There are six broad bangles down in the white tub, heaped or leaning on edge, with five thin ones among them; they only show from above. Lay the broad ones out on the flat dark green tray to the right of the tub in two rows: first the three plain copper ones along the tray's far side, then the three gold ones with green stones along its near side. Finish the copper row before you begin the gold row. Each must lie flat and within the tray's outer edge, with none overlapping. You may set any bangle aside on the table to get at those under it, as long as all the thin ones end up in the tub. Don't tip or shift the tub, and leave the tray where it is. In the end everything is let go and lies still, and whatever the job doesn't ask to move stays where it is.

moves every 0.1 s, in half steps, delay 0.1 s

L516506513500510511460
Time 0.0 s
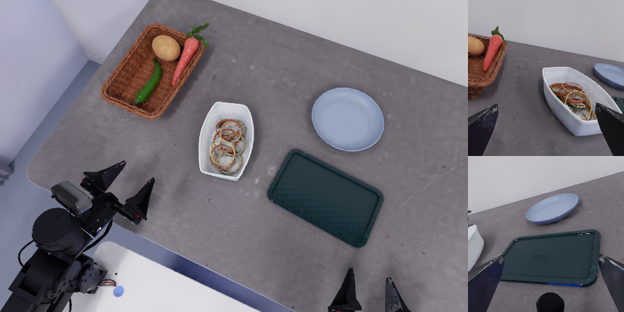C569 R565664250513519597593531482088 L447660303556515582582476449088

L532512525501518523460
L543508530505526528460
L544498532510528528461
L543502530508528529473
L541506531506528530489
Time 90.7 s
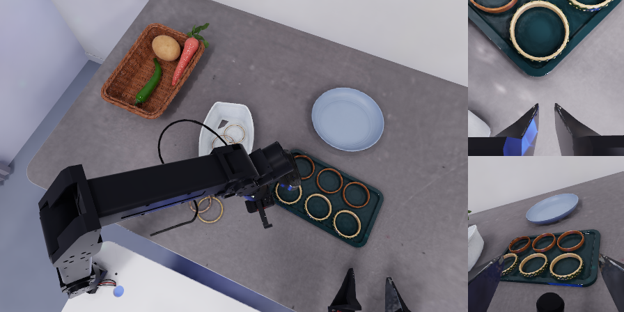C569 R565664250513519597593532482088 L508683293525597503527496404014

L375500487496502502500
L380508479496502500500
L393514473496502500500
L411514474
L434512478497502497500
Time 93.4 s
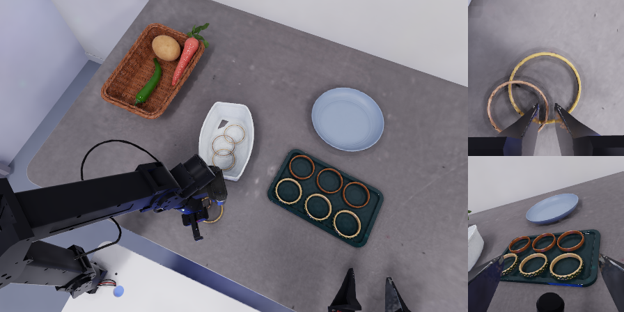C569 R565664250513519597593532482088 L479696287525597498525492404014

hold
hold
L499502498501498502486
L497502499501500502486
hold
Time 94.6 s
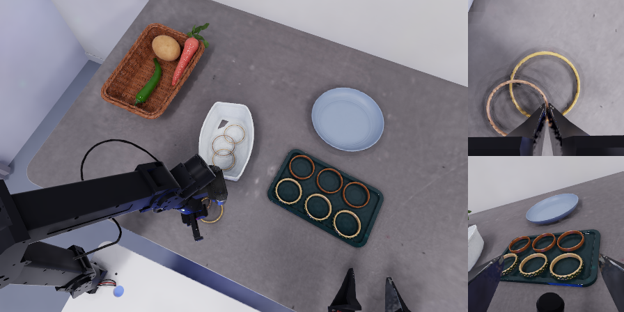C569 R565664250513519597593532482088 L478693287524597499526492404003

L501470497
L499490498
hold
hold
hold
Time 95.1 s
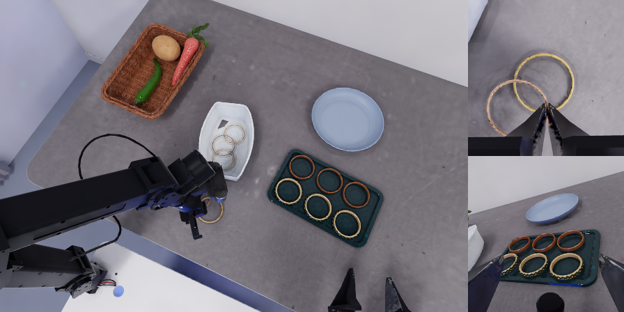C569 R565664250513519597593532482088 L478689287524597499526492404003

hold
L500472500
L498448501
L511436526501498502498
L520436548502498504498
L524458562
L524476562502502506498
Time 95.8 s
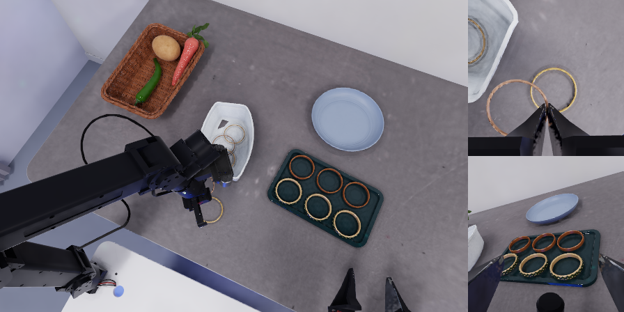C569 R565664250513519597593532482088 L483675296524597501528494404003

L523488555502502506498
L526496556
L528504562502502504498
L527510558502500506498
L526518556
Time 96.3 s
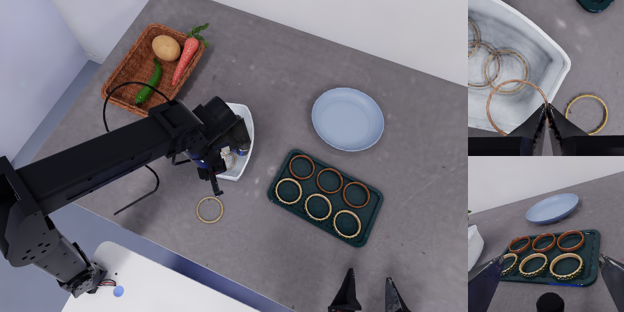C569 R565664250513519597593532482088 L490675310521598503528497404003

L527528558503502503498
L523530555503502503498
L522542547503500503498
L521554541503500503498
L512544528
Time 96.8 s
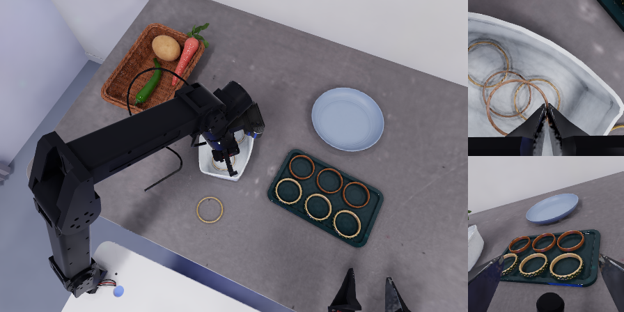C569 R565664250513519597593532482088 L496684322518598504528499404003

L506540515
L504540509
L502542506
L502532504
L502514506502502499514
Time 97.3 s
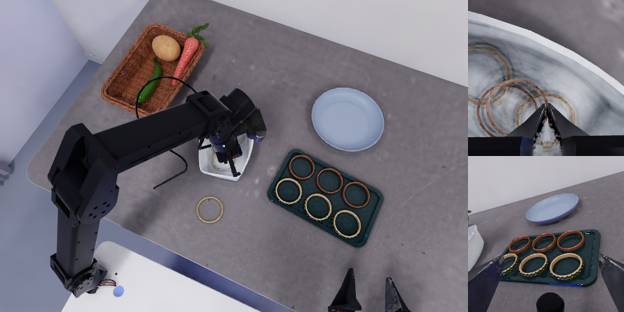C569 R565664250513519597593532482088 L497692324517598505528500404003

L502508504502502499512
L501504502502500499508
L498504501
hold
hold
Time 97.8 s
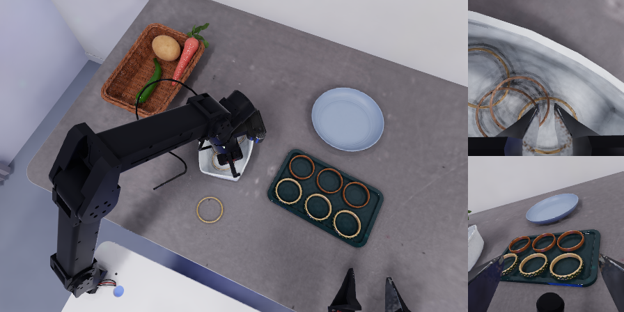C569 R565664250513519597593532482088 L497693324517598506528501404014

L500482500
L500464500
L493448483499504503500
L485446465498506505500
L479446446498508510500
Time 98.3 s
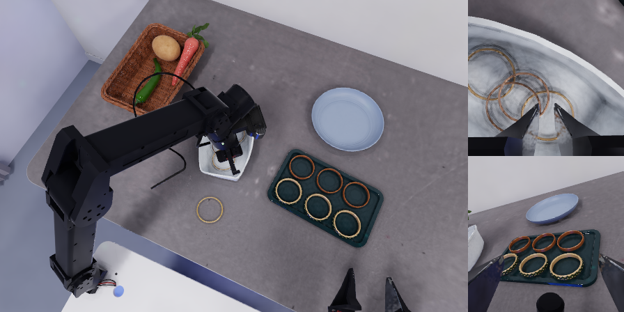C569 R565664250513519597593532482088 L496685322517598506527501404014

L480446437498510510500
L477448436498510510500
L475448439498508510500
L482470462497504508500
L490490482
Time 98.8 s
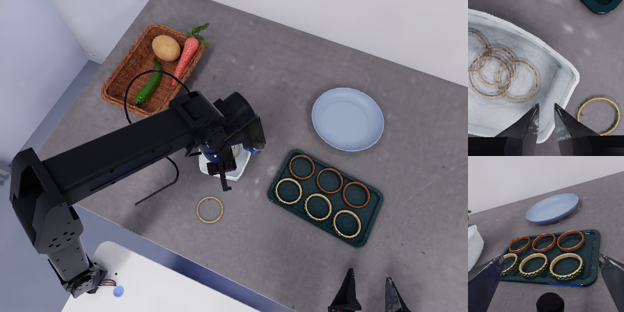C569 R565664250513519597593532482088 L492672309512599504519502402014

L496502495
hold
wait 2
L498508486
L495524452498502505500
L488544414497504508500
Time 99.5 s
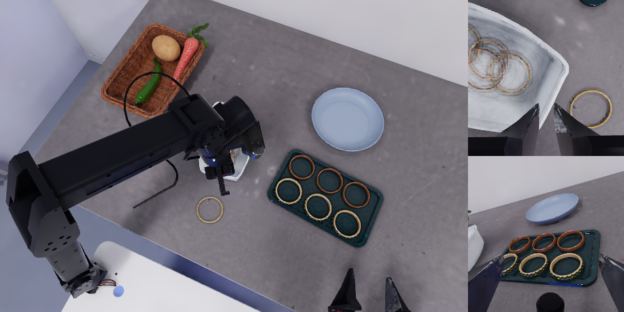C569 R565664250513519597593532482088 L490674305509600503520501402014

L480556389496506512500
L469558389498504512500
L463552407500502511500
L473534442
L491512478
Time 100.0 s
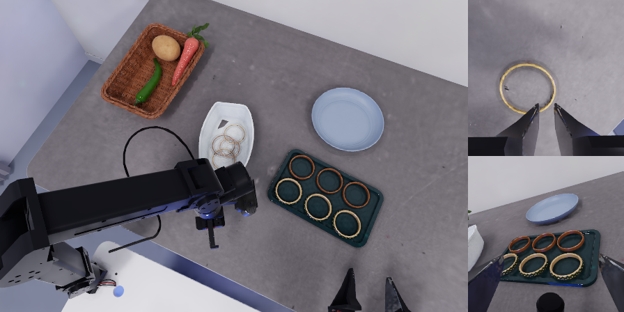C569 R565664250513519597593532482088 L483687281499600499514499401014

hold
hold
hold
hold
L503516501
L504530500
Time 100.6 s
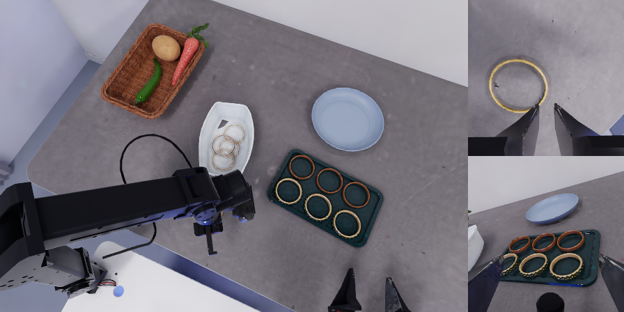C569 R565664250513519597593532482088 L483688281500600500516500401014

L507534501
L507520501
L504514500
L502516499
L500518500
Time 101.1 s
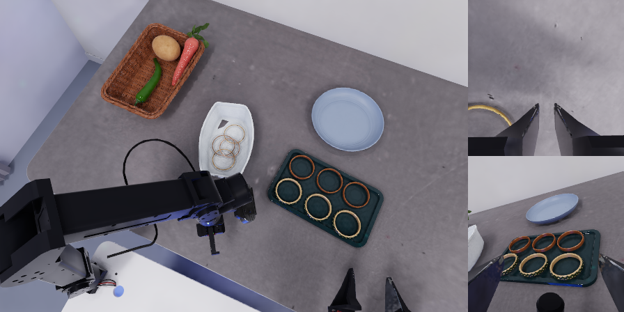C569 R565664250513519597593532482088 L484694281500600500516500401014

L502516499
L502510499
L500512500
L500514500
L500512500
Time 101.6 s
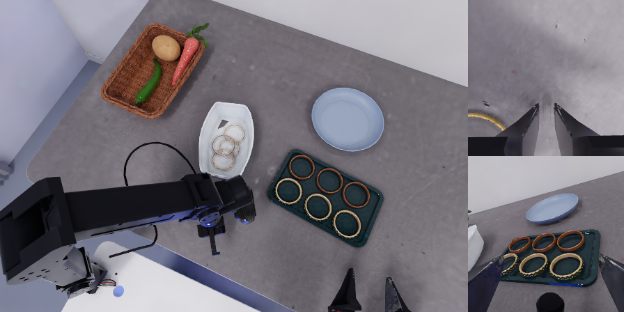C569 R565664250513519597593532482088 L484697281500600500516500401014

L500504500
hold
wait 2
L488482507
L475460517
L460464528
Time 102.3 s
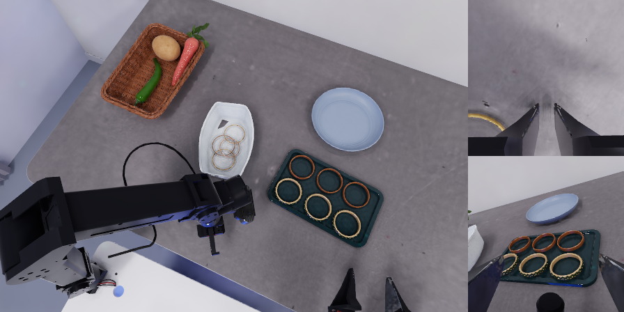C569 R565664250513519597593532482088 L483694282501600501517501401014

L453482528
L458494524
L472496516
L482508510
L487516505
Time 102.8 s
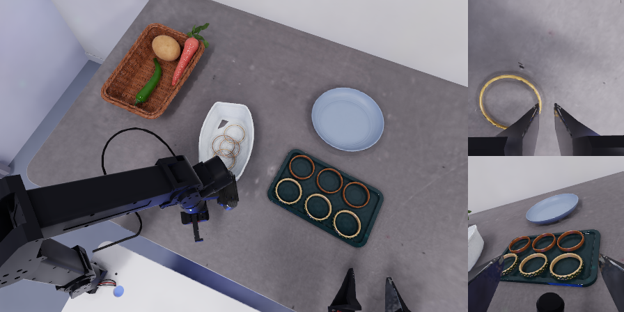C569 R565664250513519597593532482088 L474692288500600501517501401014

L492518506
L495516504
L495512504
L499512503
L501514502
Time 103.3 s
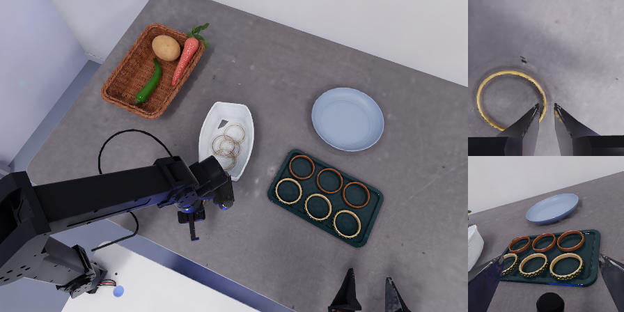C569 R565664250513519597593532482088 L473695289500600501516501401014

L500516500
L500510500
hold
hold
hold
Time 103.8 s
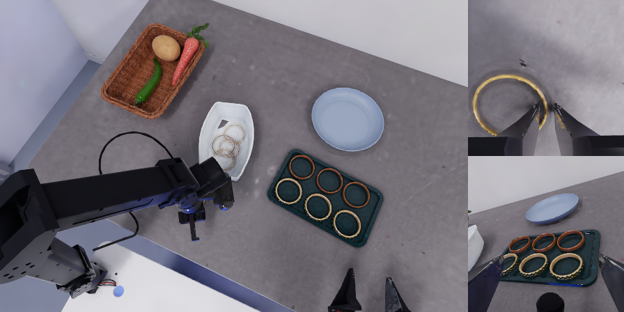C569 R565664250513519597593532482088 L473697289500600501516501401014

hold
hold
hold
L500502500500500500486
L500502500500500500486
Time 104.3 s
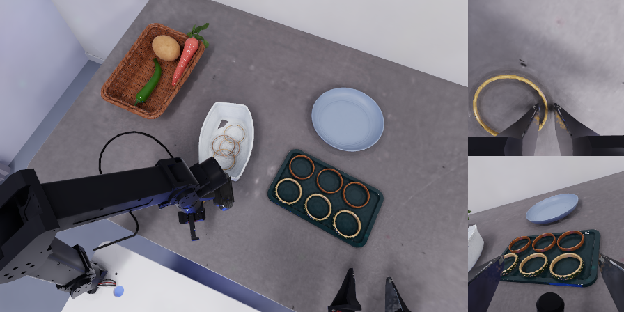C569 R565664250513519597593532482088 L472697289500600501516501401003

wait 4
L500490500
L500478500
L500462500
L499452498
L498468496
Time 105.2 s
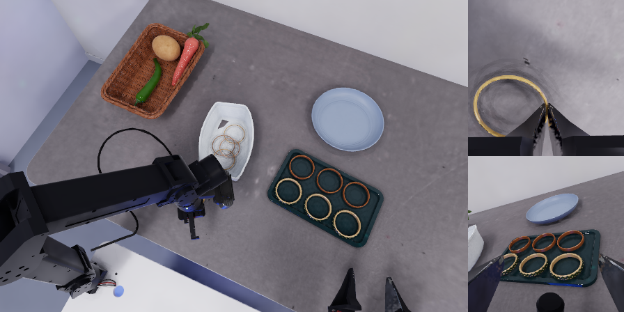C569 R565664250513519597593532482088 L473692289501600501516501401003

L497486497
L497498497
hold
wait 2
L500474500
L500450500
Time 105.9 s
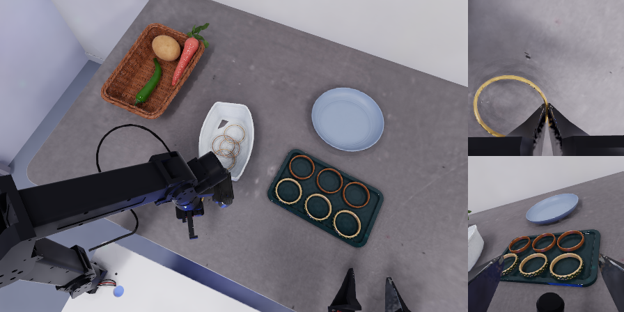C569 R565664250513519597593532482088 L473689289500600501516501401003

L515434520500504500498
L522434536499506503498
L530452550499508503498
L529470553498508505498
L524482546498506505498
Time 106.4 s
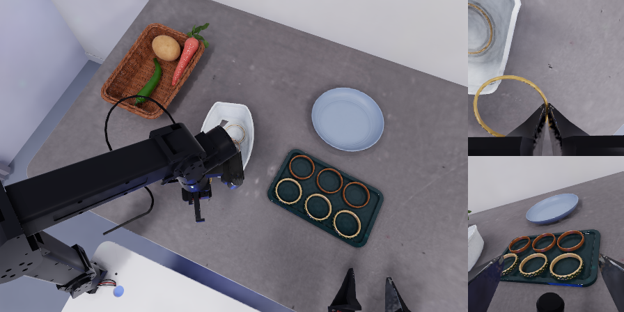C569 R565664250513519597593532482088 L480675298500600501512501401003

L527494549499506503498
L532502556499508503498
L531506552501508502498
L527518549501508502498
L531528552502508504498
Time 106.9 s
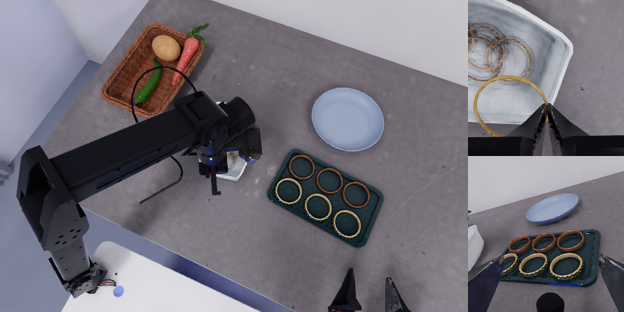C569 R565664250513519597593532482088 L488675311500600501508501400003

L526532546500506504498
L520542537501506502498
L518556532501508502498
L512560523
L505554513
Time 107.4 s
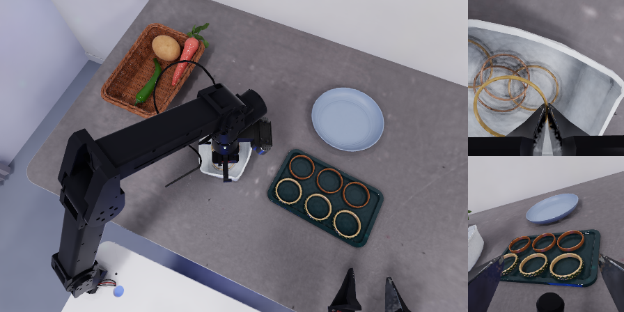C569 R565664250513519597593532482088 L493687319497600501503501400003

L502538506
L502528504
L502516504502500499514
L499508503500500500512
L499504503500500500508
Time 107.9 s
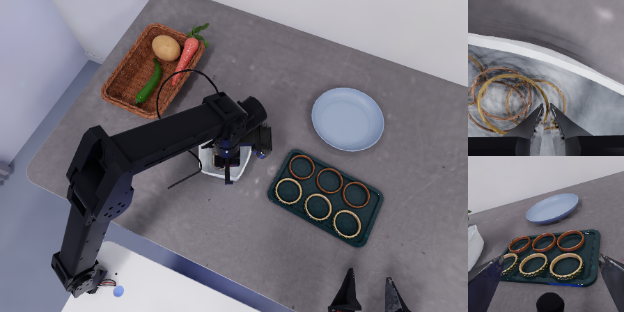C569 R565664250513519597593532482088 L493692320498600502503502400013

L499504503
hold
hold
L498484501
L499464498
L493440494
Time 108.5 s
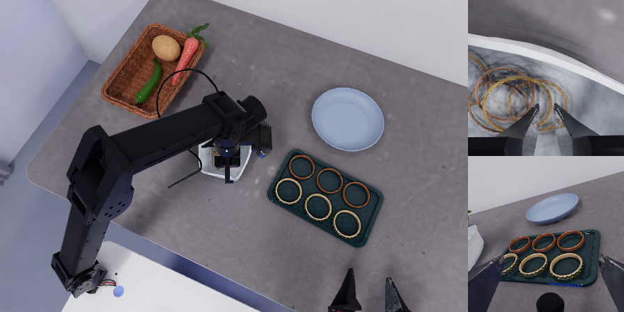C569 R565664250513519597593532482088 L494690320499600502503502400014

L489426489
L481420480499502503540
L472422475499500503540
L465426467499500503540
L462428466499500503540
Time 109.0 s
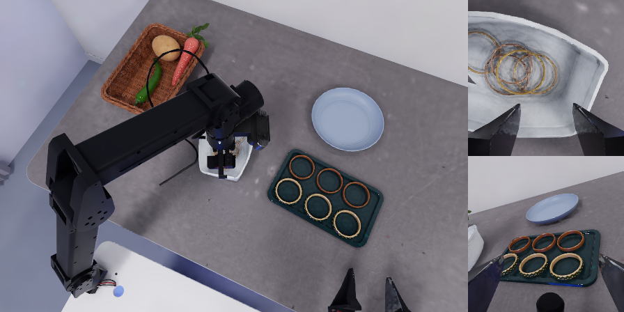C569 R565664250513519597593532482088 L489672317499600503503503400060

L473456477499500503528
L488486488499500503512
L498500496
hold
hold
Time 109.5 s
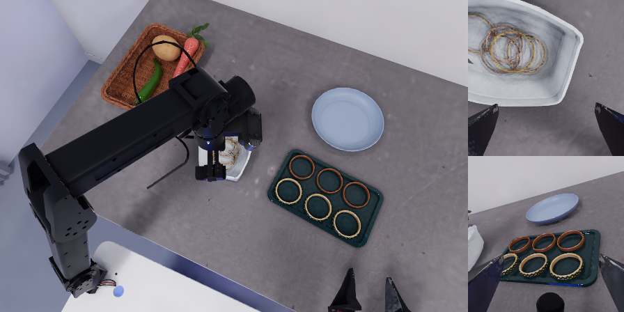C569 R565664250513519597593532482088 L486666314498600502503502400087

hold
hold
hold
hold
hold
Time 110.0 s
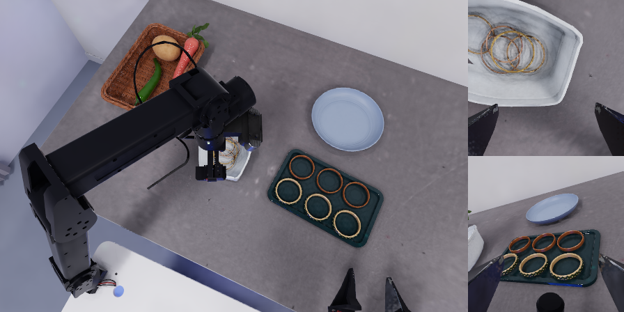C569 R565664250513519597593532482088 L486666314498600502502502400087

hold
hold
hold
hold
hold
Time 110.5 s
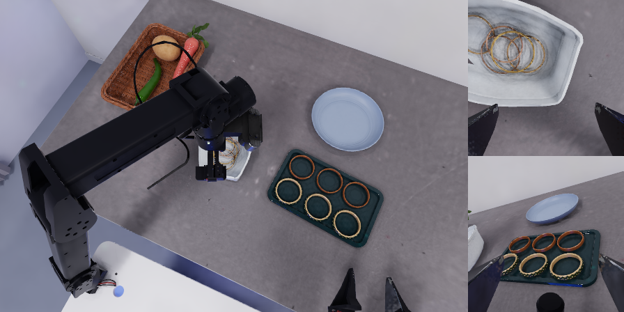C569 R565664250513519597593532482088 L486666314498600502502502400087

done
